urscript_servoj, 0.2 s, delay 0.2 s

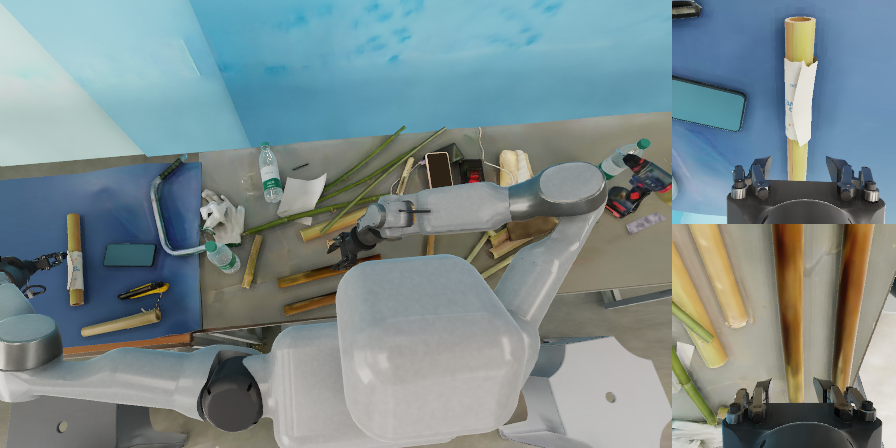R joints 42 51 -96 119 -109 31 15, 304 38 118, -6 50 -87, -100 -9 1, 49. L joints 118 14 -30 -40 77 -15 -42, 390 849 117, 49 9 -87, -18 98 0, 64. Camera 26 40 1198, 34 -2 -94, -9 -100 -1
servoj([0.7309, 0.8854, -1.6782, 2.0798, -1.9077, 0.5395, 0.2649]) # right
rq_move(115) # right
servoj([2.0619, 0.2399, -0.5241, -0.6993, 1.3429, -0.2691, -0.7377]) # left
rq_move(72) # left

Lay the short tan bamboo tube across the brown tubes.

servoj([0.8018, 0.8511, -1.7706, 2.0680, -1.6677, 0.5229, 0.1244]) # right
rq_move(117) # right
